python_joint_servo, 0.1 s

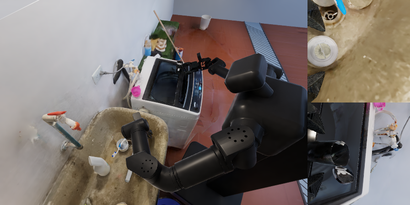R joints -11 -37 -16 -53 -15 -7 59, 526 -503 126, 82 45 -37, 50 -87 5, 79. L joints -65 48 -82 -91 88 60 18, 454 204 34, 20 -15 -97, -58 -82 1, 82. Camera 145 520 1018, 33 -51 -79, -83 -55 0
right.servo_j([-0.189, -0.646, -0.278, -0.932, -0.259, -0.117, 1.032])
right.gripper.move(0.079)
left.servo_j([-1.133, 0.843, -1.435, -1.587, 1.531, 1.051, 0.318])
left.gripper.move(0.082)

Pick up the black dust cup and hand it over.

right.servo_j([-0.261, -0.623, -0.241, -0.867, -0.233, -0.132, 1.018])
right.gripper.move(0.074)
